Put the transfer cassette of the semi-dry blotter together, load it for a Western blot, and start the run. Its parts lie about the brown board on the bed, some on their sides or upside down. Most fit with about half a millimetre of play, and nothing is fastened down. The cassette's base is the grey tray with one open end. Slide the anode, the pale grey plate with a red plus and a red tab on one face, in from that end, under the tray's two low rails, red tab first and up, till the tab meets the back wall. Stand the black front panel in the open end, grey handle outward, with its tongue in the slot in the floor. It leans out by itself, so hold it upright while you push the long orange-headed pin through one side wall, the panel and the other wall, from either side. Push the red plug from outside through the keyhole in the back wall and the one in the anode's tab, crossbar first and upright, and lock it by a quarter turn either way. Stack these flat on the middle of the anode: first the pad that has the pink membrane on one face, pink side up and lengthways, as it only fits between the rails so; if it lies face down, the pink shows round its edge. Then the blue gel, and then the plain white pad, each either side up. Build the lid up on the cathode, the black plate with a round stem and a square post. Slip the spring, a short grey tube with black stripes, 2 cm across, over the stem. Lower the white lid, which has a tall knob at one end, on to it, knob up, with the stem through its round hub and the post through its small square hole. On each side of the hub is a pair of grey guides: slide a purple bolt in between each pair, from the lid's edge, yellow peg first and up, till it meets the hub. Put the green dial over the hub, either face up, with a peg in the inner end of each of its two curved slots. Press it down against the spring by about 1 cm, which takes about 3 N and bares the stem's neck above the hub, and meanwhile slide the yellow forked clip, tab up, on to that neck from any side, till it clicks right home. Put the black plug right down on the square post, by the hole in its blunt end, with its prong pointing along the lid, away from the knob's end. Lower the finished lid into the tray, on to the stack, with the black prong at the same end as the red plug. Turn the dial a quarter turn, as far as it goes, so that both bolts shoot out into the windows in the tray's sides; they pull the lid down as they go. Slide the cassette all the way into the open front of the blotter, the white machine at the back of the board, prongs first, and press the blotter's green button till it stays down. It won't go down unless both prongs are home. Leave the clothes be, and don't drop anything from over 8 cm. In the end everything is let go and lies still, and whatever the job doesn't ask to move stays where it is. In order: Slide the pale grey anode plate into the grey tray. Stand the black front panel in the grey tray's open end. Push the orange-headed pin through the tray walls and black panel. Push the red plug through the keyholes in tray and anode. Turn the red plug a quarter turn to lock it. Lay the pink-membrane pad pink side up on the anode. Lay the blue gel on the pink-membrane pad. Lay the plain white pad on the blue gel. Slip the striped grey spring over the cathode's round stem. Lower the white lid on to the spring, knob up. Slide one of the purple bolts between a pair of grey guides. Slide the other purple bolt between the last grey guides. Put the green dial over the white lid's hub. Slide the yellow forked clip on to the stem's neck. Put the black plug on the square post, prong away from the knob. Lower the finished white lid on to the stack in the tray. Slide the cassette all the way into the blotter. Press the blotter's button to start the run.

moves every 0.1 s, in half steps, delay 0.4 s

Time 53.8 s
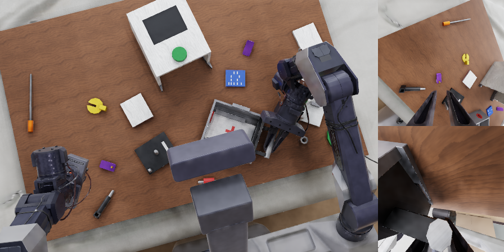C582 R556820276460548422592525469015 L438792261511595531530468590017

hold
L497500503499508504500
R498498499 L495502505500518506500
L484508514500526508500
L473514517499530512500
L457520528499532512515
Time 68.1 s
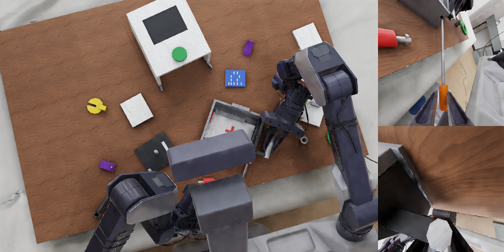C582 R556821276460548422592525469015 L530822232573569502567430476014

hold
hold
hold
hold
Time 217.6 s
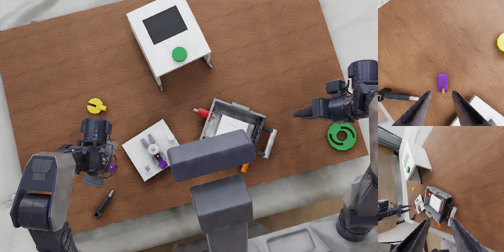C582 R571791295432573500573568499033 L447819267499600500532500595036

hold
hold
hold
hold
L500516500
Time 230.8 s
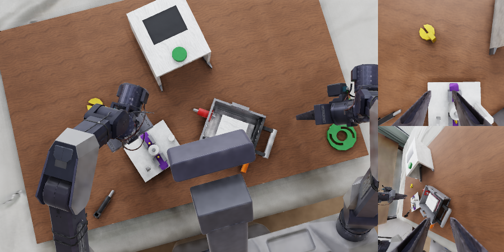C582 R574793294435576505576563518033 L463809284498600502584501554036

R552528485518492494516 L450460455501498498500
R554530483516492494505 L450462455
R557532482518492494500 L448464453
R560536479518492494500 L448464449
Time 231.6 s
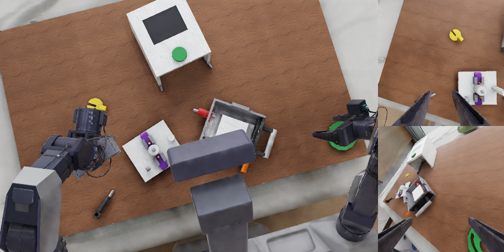C582 R592802289440578518573544553093 L444796267499600502584500554036

R550536482513496497500 L487490486
R549536486520490495500 L495498495
R543532487515496498500
R536528491513496497500
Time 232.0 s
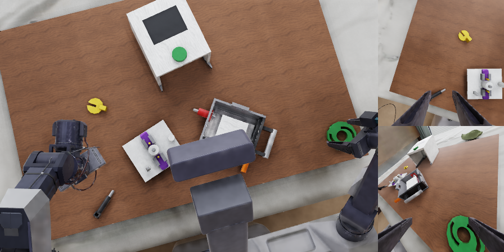C582 R602807286441577524570534563093 L439792261499600502584500554036

R531526494516492496500
R526524495516494496500
R522520496511496497500
R512512495
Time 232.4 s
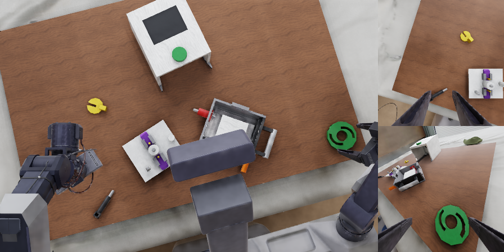C582 R610814283442576530565522573093 L437792260499600502584500555036

R509510498508496500500
R508512500513494497500
R508516500513494497500
R506514500511494497500
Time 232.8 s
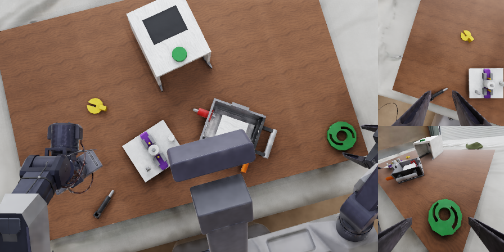C582 R614817282442574533562514577093 L437792260499600502584500555036

R501512498511494499500
R496512501513494497500
R496508499506496500500
R496502499
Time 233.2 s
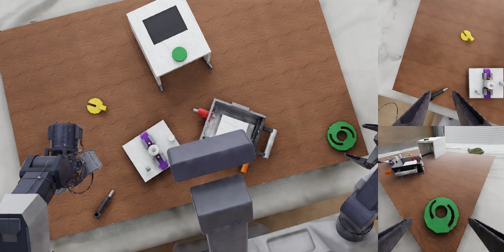C582 R616819283442573537558505581093 L437792260499600502584500555036

hold
hold
hold
R492512506
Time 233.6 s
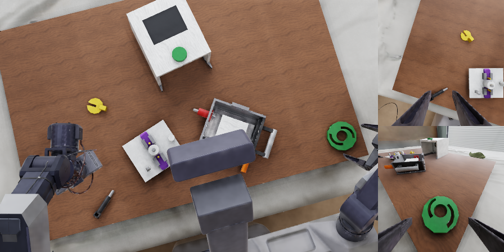C582 R615821283442571539555499583093 L437792260499600502584500555036

R483520510
R477518508
R480514505
R486514505
R487512503
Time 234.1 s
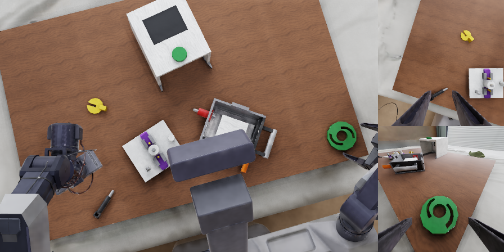C582 R614823284442571539555499583093 L437792260499600502584500555036

R487512503
R489508501
R489508501
R491510504
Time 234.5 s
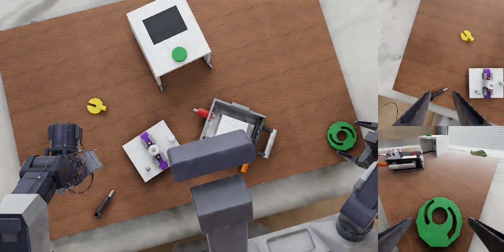C582 R612826286442571539555499584093 L437792260499600502584500555036

R491506502
R494502498
hold
hold
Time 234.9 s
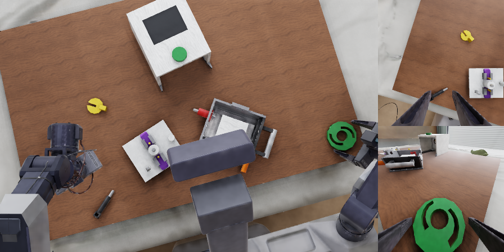C582 R611827287442571539555499583093 L437792260499600502584500555036

hold
R499500498500502500460
R499500498500502500460
R499500498500500500460
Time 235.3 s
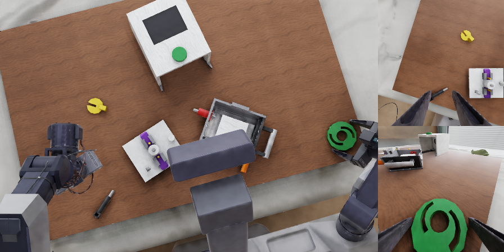C582 R610828287442571539555499584093 L437792260499600502584500555036

R500500500498500499460
R502500501500500500460
hold
hold
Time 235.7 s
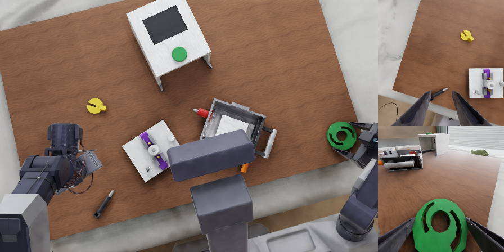C582 R610828287442571540555499583080 L437792260499600502584500555036

hold
hold
R502480501
R502458499501498498490
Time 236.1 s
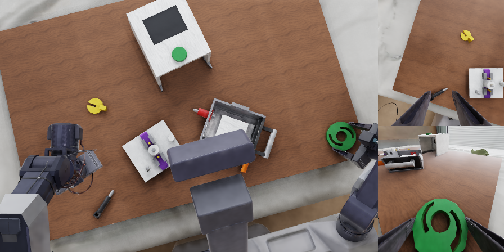C582 R609828286441571539555500583080 L437792260499600502584500555036

R499436481495488497490
R492424461486478496490
R470418450482476497490
R452414448483476495490
R430424452488476493490
R418434457492476492490
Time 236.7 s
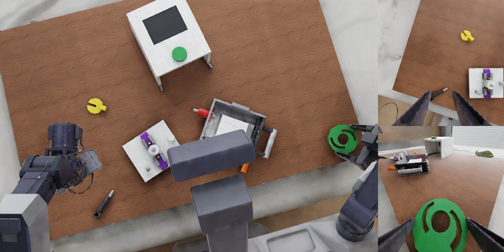C582 R608820282439572532549503587080 L437792260499600502584500555036

R418448466496478493490
R426460474500480494490
R430468477502480494490
R456480486505486495490
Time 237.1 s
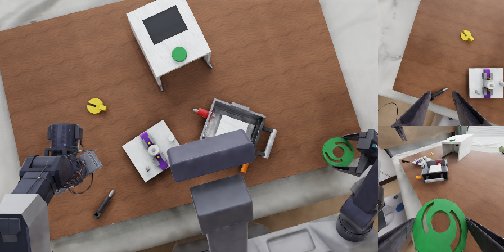C582 R598805272437577513535514593080 L437792260499600502584500555036

R454482488507484496490
R442482484501488496490
R425474478507480498490
R448480484510482501490
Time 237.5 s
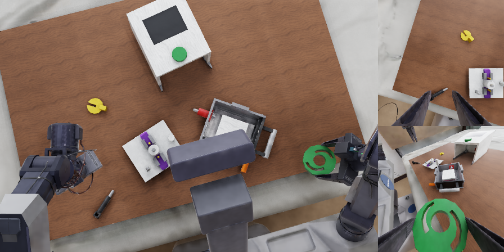C582 R584798267439579503526517595080 L437792260499600502584500555036

R446478485511480505490
R438484485502488501490
R418478480505480505490
R443484481503484505490
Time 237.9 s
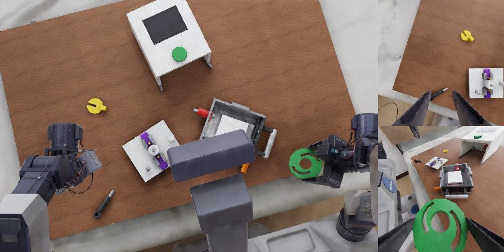C582 R573795264441581499520515597080 L437792260499600502584500555036

R441486482501484504490
R433490488500488500490
R417486486501484502490
R444492485499488502490
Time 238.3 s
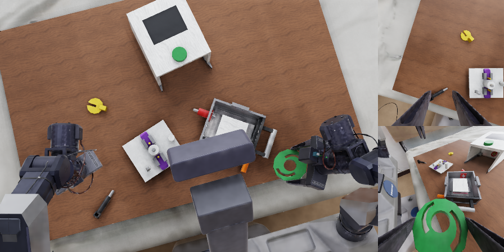C582 R564793263443582498518514597080 L437792260499600502584500555036

R446496485499488502490
R436498491500492500490
R422498491500490500490
R451502491501492498490
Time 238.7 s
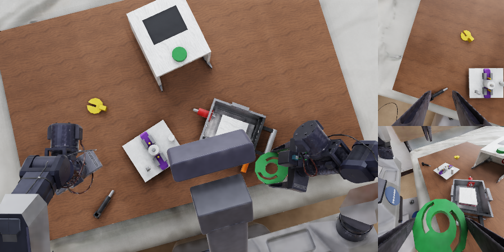C582 R552791262444582495512513598080 L437792260499600502584500555036

R450504493501492498490
R437502495502494501490
R421504495502494501490
R450506493501494498490
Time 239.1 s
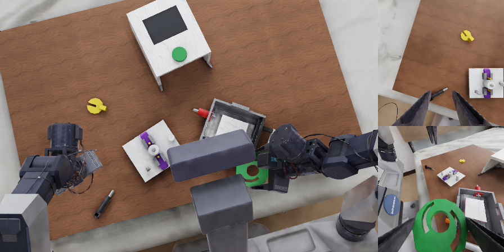C582 R539790260444583493506512599080 L437792260499600502584500555036

R450508495501494498490
R438508500502494501490
R423510502504494501490
R452510500
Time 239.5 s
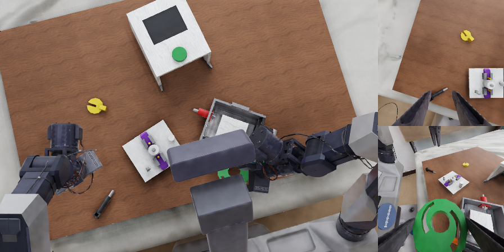C582 R528790260444583492503511599080 L437792260499600502584500555036

R452514500502494501490
R439514504503494503490
R424518506505496503490
R452516500
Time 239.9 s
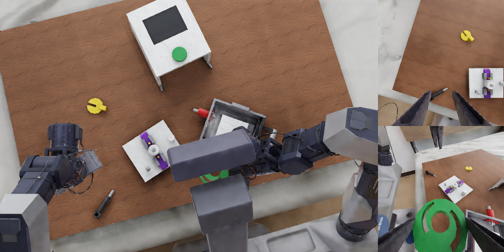C582 R518791261444583493501509600080 L437792260499600502584500555036

R453520504501496502490
R441522511503496505490
R429528518505498505490
R459526508
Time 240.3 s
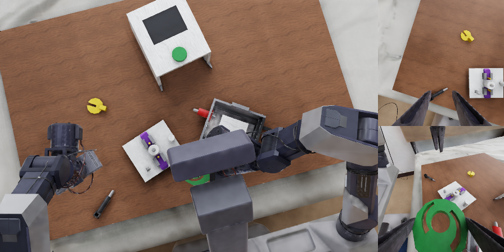C582 R506794262443582493498507600080 L437792260499600502584500555036

R461530512501498502490
R451534520502498507490
R438542529504500509490
R465536513
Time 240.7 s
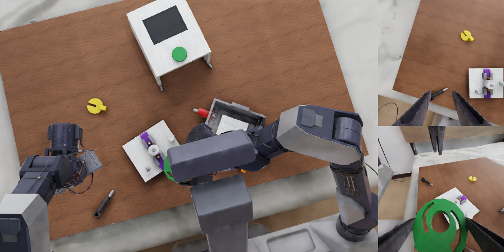C582 R495798264441580494496504600080 L437792260499600502584500555036

R477538517501500504490
R477536523502500507490
R475538531502502507490
R482536520501500504490
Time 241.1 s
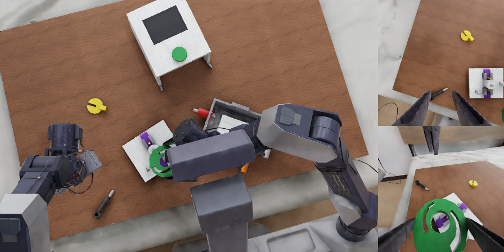C582 R487802268437578495495502600080 L437792260499600502584500555036

R486528515501500504490
R491522512
R494518513499500504490
R496514514
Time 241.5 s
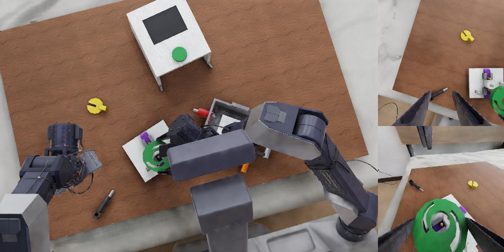C582 R482809272433575496494500600080 L437792260499600502584500555036

R496514514501500504490
R495512509
R497514510
R498512508499500502490
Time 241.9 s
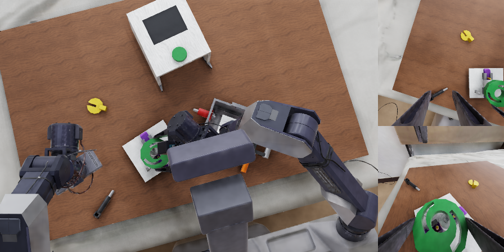C582 R481813275432573496494500600080 L437792260499600502584500555036

R498506506
R499504502
hold
hold
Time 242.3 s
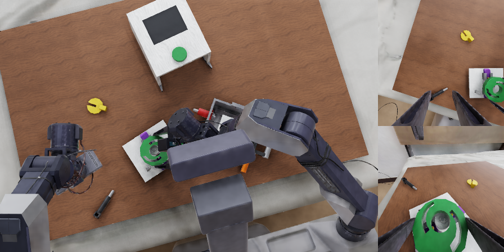C582 R480815276431572496494500600080 L437792260499600502584500555036

hold
hold
hold
hold
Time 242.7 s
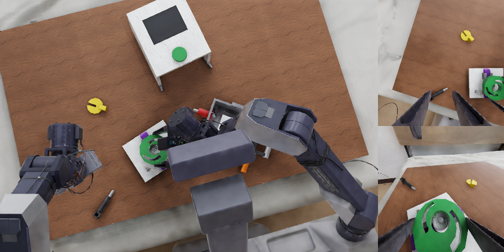C582 R480815277430571496494500600080 L437792260499600502584500555036

R498500501
R494500500502500501490
R496502499
hold
hold
R498496499
R498496501
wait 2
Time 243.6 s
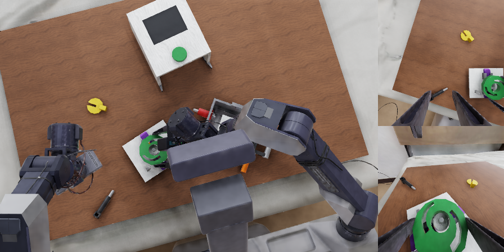C582 R479816276430571496494500600080 L437792260499600502584500555036

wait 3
R500502500
R499504502
R499506502
R499508502
R499510502
R499510502
R499506504
R499502504
hold
hold
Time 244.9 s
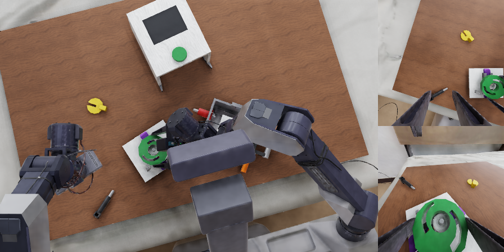C582 R479817276430571496494499600080 L437792260499600502584500555036

hold
hold
hold
R502506501
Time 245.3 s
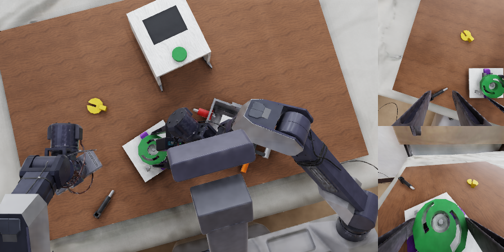C582 R479817277430571497494499600080 L437792260499600502584500555036

R502512499
R502510499
R502506501
R502504499
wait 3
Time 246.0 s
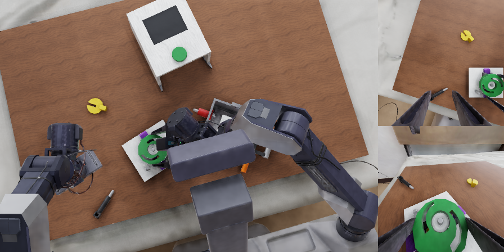C582 R479818277430571497494499600080 L437792260499600502584500555036

hold
R500504500
R500510500
R500512500499502502490
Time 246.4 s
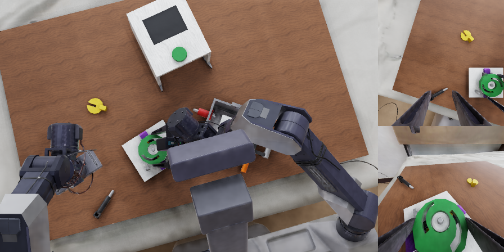C582 R479818277429571497494499600080 L437792260499600502584500555036

R500514500
R502514501
R500514500
R500512500
R502508501
R502506501
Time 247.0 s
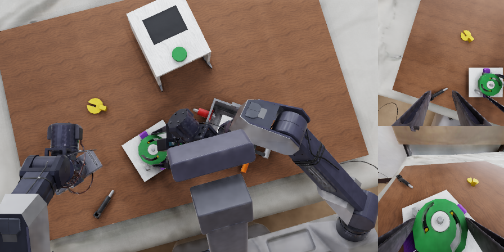C582 R478820277429570497495499600080 L437792260499600502584500555036

R500504500
R500504500
R500504500
R502504501
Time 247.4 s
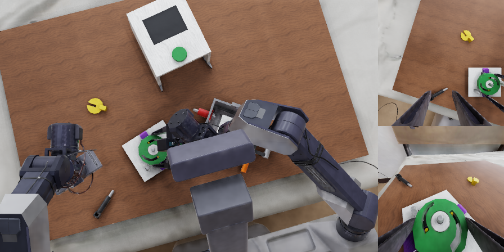C582 R478821277429570497495499600080 L437792260499600502584500555036

R502504501
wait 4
L503502505503494505500
L504504509506488508500
L511512528510482511494
L515520543510478515494
L522532558510480515500
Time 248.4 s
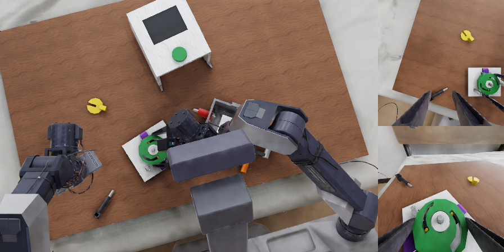C582 R478821277428570497495499600080 L437792260498600502583500556036

L526536565509482513500
L524534556506486510500
L522536556506488510500
L521538560506486510500
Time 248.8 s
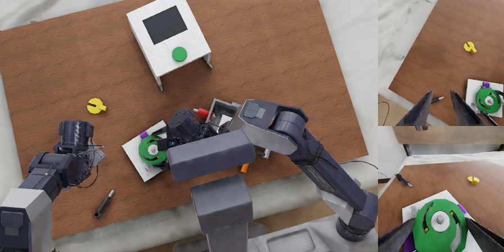C582 R478821277428570497495499600080 L438794268486599509571503570031

L523538560506486510500
L521542560506486510500
L521544561506484510500
L519544559503486511500
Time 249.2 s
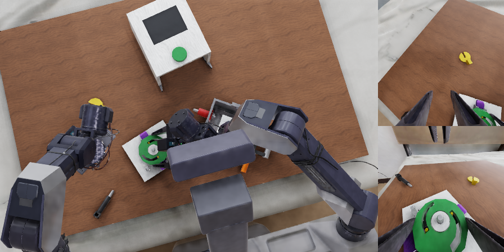C582 R478821277428570497495499600080 L442800279478597513562504578031

L518546555503486511500
L518546550505484512500
L515542543504486509500
L513534528502492507500
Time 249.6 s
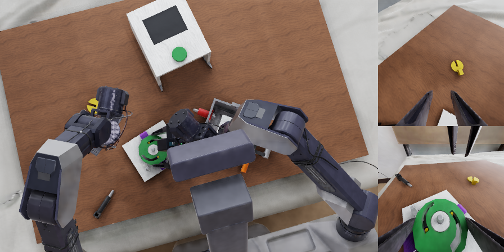C582 R478821277428570497495499600080 L444805290470594515553503585031

L506528522502492507500
L506524518502490507500
L506522518502492507500
L505522512501494504500
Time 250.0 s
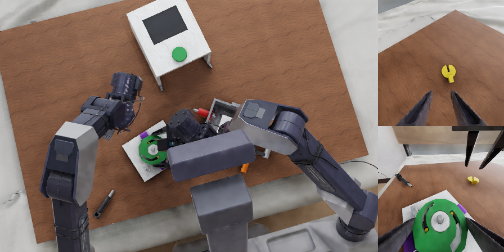C582 R478821277428570497495499600080 L446812300462591516543502590031

L506520510501494504500
L504514507501496504500
L502514507503496505500
L500516506503492505500
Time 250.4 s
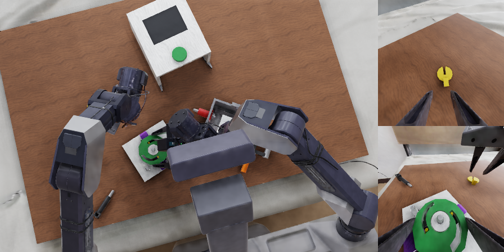C582 R478821277428570497495499600080 L446815304457589515536501593031

L501516504503492505500
L502512501
L502508499
L502504501
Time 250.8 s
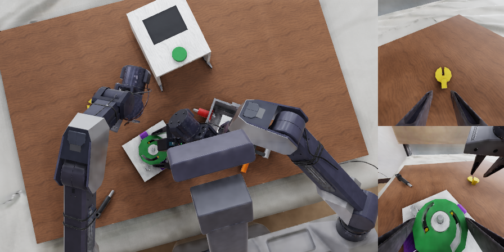C582 R478821277429570497495499600080 L446817306453587515532500595031

hold
hold
hold
hold
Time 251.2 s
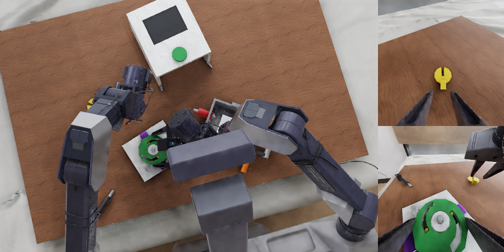C582 R478821277429570497495499600080 L446819306452587515530500595031

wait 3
L493512502
L485522502
L481528501
L480526499
L484522500
